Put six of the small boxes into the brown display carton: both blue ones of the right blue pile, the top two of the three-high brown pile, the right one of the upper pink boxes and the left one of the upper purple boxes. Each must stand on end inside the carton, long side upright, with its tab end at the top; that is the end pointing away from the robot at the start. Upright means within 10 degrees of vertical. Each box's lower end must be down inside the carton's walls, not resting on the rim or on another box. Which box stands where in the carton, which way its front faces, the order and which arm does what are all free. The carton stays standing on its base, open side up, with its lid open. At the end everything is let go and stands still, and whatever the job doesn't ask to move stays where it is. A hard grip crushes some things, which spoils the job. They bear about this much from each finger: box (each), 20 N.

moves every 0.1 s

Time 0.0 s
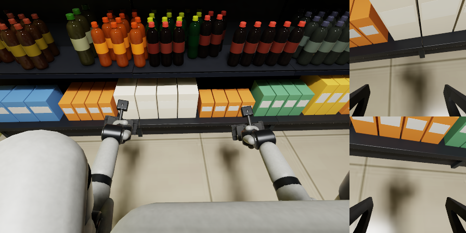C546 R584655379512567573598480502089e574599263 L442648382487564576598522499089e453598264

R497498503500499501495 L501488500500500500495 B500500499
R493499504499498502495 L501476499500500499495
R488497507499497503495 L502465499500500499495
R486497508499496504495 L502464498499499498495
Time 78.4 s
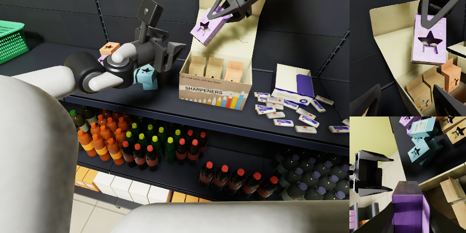C547 R526539375420560497543561567028e580505296 L504549367569507572570518430063e415536268

R496504495507492489500 L481506505485488504500
R497504496508492489500 L482504506485488504500
R497503496508493490500 L482504505486487505500e504475500
R496506495508493490500 L483504505486487505500e505476502
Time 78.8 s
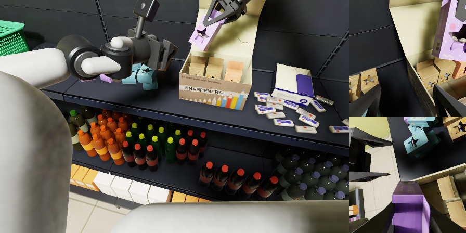C547 R524542373430571495542547577028e580503295 L497553368555528578580507441063e416528267

R498507498509493488500 L481502508487487505500
R499506498509494488500 L483500509487488504500
R497505498509494489500 L485504507486488504500
R497505497509493489500 L485505507486487504500
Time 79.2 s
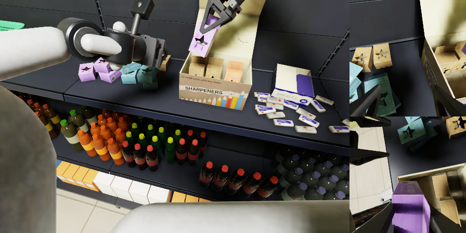C547 R522545371442581498541532586028e580501294 L490560370540549577589499454063e420519269

R499506498509493489500 L482497509487486506500e539428499
R498506498509493489500 L481486513489486507500e543435501
R498506498510493489500 L484485514490487507500e544448504
R497506498510493489500 L490492511490489505500
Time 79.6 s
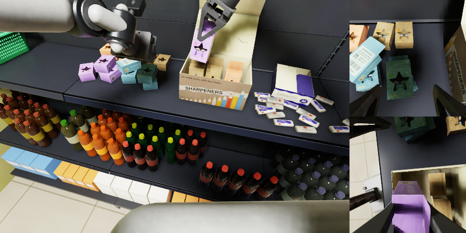C547 R521549370454589503535515592028e580500292 L481561374521565573596499473063e434498271

R498505498509494489500 L493503507488490504500
R500501500506497493500 L494506503492493503500e525485508
R499499501504498496500 L498506502497497502500
R500499502503498497500 L502505502499499500500
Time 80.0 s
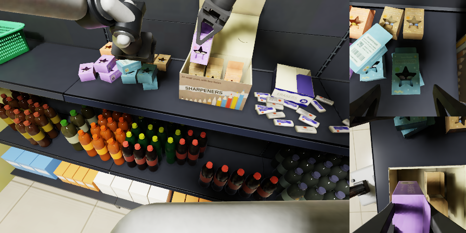C547 R521550369462592507531506595028e580499291 L479565374513573567598500481063e442494274

R500501501503498497500 L499508502
R499500500502499497500 L498508501499498500500
R499499500502499498500 L498509501e507498504
R500499501503499498500 L498508501498499501500
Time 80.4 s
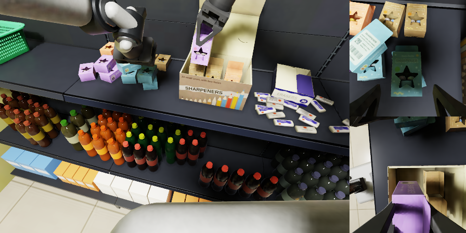C547 R520551369464593508530504595028e580498291 L478569375511575565598500483063e444494276

R500500501503499498500 L500504501
R500500501502499498500 L501502502500499499500
R501499502 L501503501
R501498502
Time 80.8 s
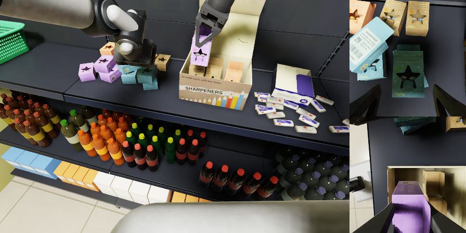C547 R520551368465593509529502596028e580498291 L478570375511575566599501483063e444495276

R501498502
R501498501
R500498501
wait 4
R499509501 L501505500
R498519502 L502510501499501500500
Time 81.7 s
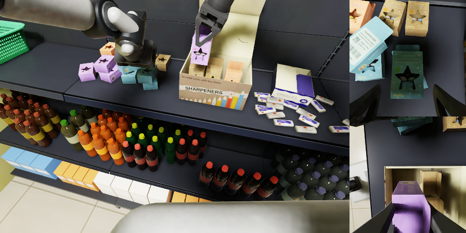C547 R520552370466594511529499596028e580499291 L479571376511575566599499483063e444495277

R497532500 L503514501
R499540498499500501500 L502515502
R497533496 L502512502
R497531497 L501513502
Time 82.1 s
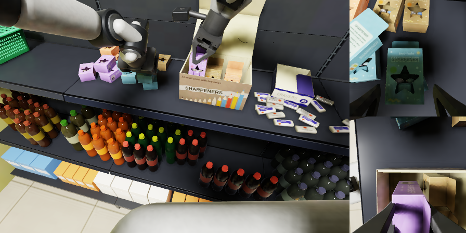C547 R519566370467594511528498596028e582505294 L480576377512575565599499483063e445498280

R497533500 L500512504
R495525499 L500510502
R493524497497500501500 L501509501
R490522499 L501508503e506500504
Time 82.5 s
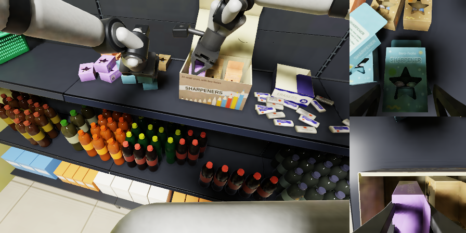C547 R519576370467594511529499596028e582510297 L479581378511575565599500483063e445500282

R492519499e500516507 L501507502500501501495e506499504
R496516498e503514505 L502504501500501500495
R499509499 L502499502501501500495
R501504500 L502499502501501500495
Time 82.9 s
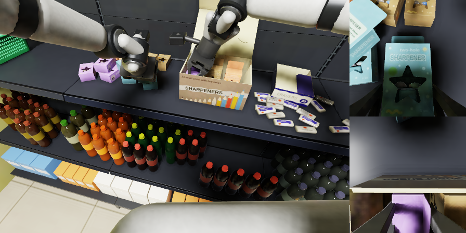C547 R517581370466593511528500596028e582514298 L479583378511575565599500483056e447500283

R501501500500501500518 L502499501500501500495
R501501500499501500518 L501499500500501500495
R500501499499500500511 L500498500500500500495
R501500498 L501498500500500500495
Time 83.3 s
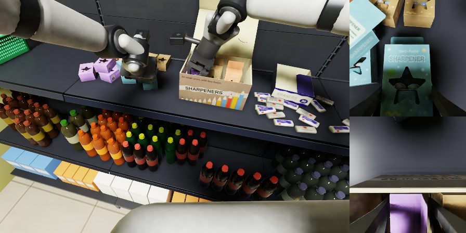C547 R517581370466593511529499596045e582514298 L479583378511575565598500483048e447500283

L501499500500500500495
L500499500500500500495
L500499500500500500495
L500499500500500500495
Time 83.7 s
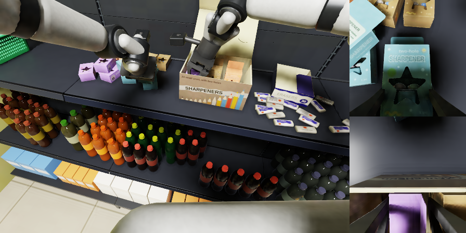C547 R517581370466593511529499596045e582514298 L479583378511575565598500483044e447500283

L500499500500500500495
L500499500500500500495
R500489500 L500488500500500500507
R500479500 L500478500
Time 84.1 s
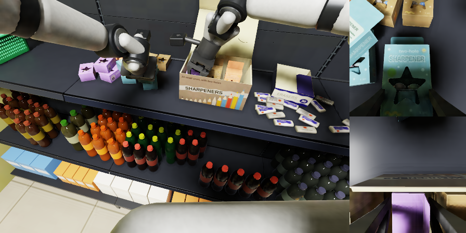C547 R517580369466594509529501596045e582513298 L480583378511576564598500482044e447499282

R500464501 L502462500502502500500
R499452502 L504448501504503499500
R502446503499503504500 L513452499509508498500
R506444504496505507500 L520461497513512497500
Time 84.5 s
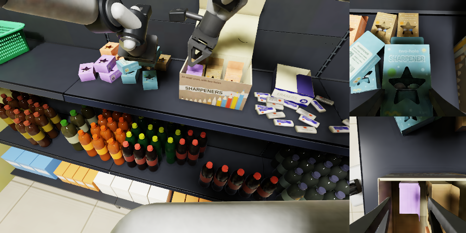C547 R517563370463593508530503595045e581506296 L484566378518570569597500474044e446493277

R512453504493507510506 L523473494514514497500
R513463503491508512507 L519480494514513498500
R512474503490509513500 L519482494514513498500
R512480503490509513500 L522482494514514497500
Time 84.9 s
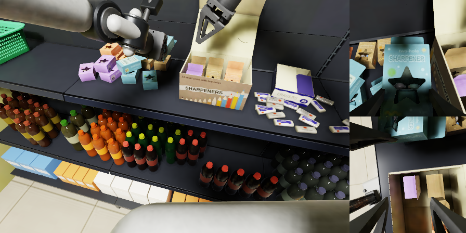C547 R522549371450586502538520590051e581502294 L493558376535554576590504456044e444492272

R511483503490509514500 L522484494514514497500
R512485503489509514500 L521487494513513497500
R513488503489509514500 L521489494513513497500
R512488503490509514500e507507503 L522489494513514497500
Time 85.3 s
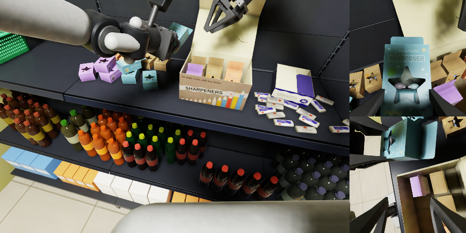C547 R527543373434575498543540581051e583504294 L503552374552537577580512441044e442493271

R511488502490509514500 L521493493512514497500
R512489503490508513500 L521493493512513498500
R508494502493505508500 L513496495507508499500
R506493502495504507500 L512497495506507499500
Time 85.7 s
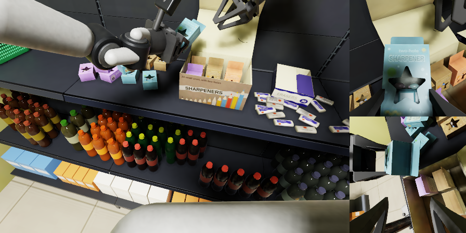C547 R532540374424565497544555571051e585506295 L509549372564524573571520432044e442495273

R503491500495504508500 L513495496507508498500
R505491502494505509500 L512496496507508499500
R504495501495504506500 L508498498505506499500
R503495501497503505500 L507497498504505499500
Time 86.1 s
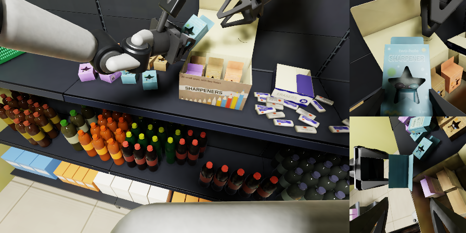C547 R533538374418557497542564564051e585506295 L513548371571517569565525428044e442496275

R501494501497502505500 L507498498504505499500
R503494502497503504500 L507497498504505500500
R504495502497503504500 L507498498504504500500
R503495501497502504500 L507497498504504499500
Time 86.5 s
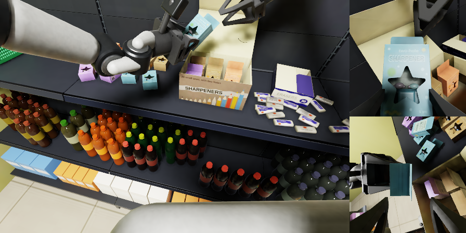C547 R535537374415553497541569560051e585507295 L516547370575512565560529425044e442497277

R502496501498502504500 L505498498502503499500
R500498500
Re497495499
Re495494499
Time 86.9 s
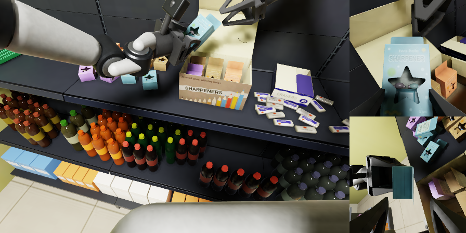C547 R535537374413550497539572557051e585507295 L517547369576512564559529425044e443498277

R501498502
R498495502
R499498501
hold
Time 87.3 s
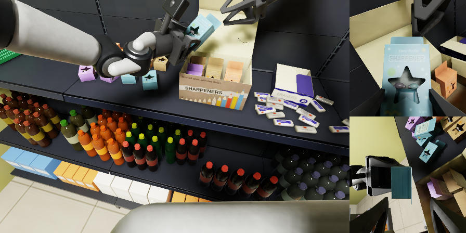C547 R535536374413550497539571558051e585506295 L517547369576511564559529425044e443498277

hold
hold
hold
hold
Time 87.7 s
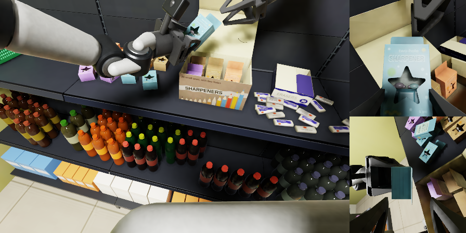C547 R535536374413550498539571558051e584506295 L517547369576511564559529425044e443498277

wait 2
R493500500
R486501500
R478505498
R473509497
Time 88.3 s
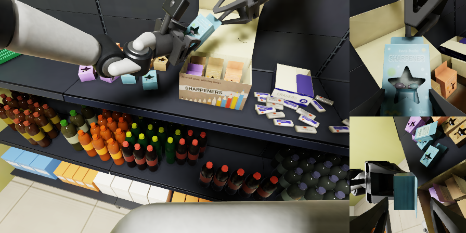C547 R529537375413550499540570559051e584507296 L517547369576511564559529425044e443498277

R476511497
R481512497
R487508498498499500495
R490505498499499500495
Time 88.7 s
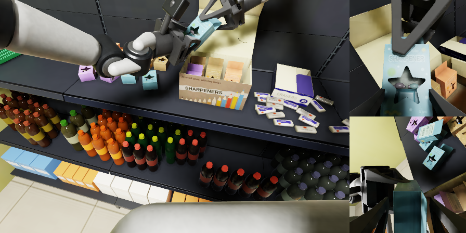C547 R521540374413550498539571558048e583509297 L517547369576511564559529425044e443498277

R494503498499500500495
R498502499499500500495
R501502500499500500495e498496499
R501501499500500500495e498495498
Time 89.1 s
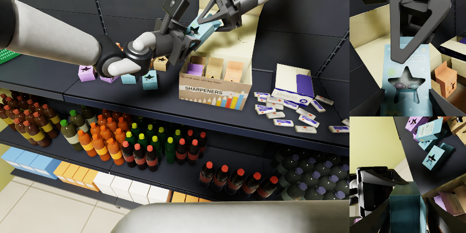C547 R521542374414550498540571558040e582509297 L517547369576512564559529425044e443498277

R500499499500500501495
R500495499500499501495
R501497499500500500495
R501499499500500500495
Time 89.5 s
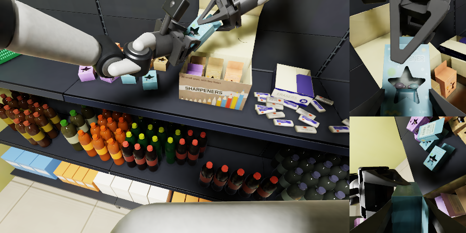C547 R520542374413550497539571558032e582508297 L517547369576512564559529424044e443498277

R501500499499500500495
R501500500500500500495
R500499499500500500495
R500499500500500500495
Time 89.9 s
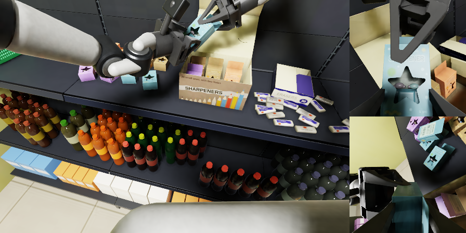C547 R520542374413550497539571558028e582508297 L517547369576512564559529424044e443498277

R500500500500500500495
R500499500500500500495
R500499500500500500508 L500500501500500500528
L500499501500500500528
